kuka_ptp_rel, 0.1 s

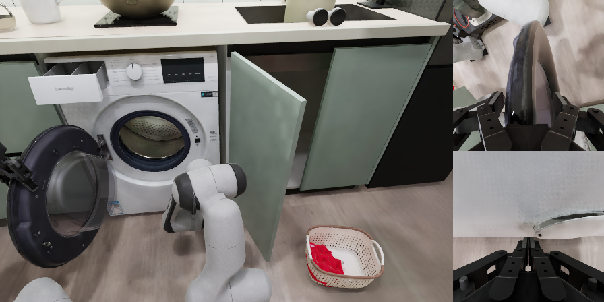R joints 4 22 12 -145 13 202 -43, 562 -117 99, 55 13 -82, 1 -99 -15, 2. L joints -46 -53 28 -103 8 59 135, 233 297 635, -4 -27 -96, 38 89 -27, 64. Camera -336 -197 1157, 78 -10 -62, -13 -99 0

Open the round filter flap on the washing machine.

R: PTP_REL {A1 -0.26, A2 -0.92, A3 0.19, A4 -1.32, A5 -0.23, A6 -0.04, A7 0.32}
R: GRIP(1.0)
